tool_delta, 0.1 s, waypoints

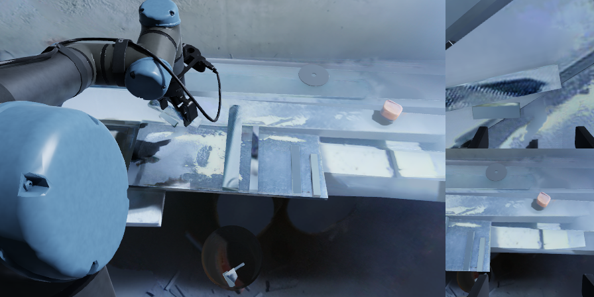R 372 341 288, 4 88 47, 100 -1 -6, 88. L -141 669 529, -2 100 0, 76 1 -65, 85. Camera 762, -2 85 53, 100 2 0

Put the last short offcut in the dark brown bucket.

R500500500500500500501 L490456503498501496499
